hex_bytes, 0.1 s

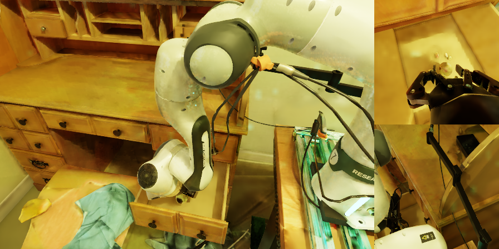R -4 776 569, 31 82 48, 84 -1 -54, 63. Camera 509, 0 61 79, 100 0 0

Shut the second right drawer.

80680672D80080080040C
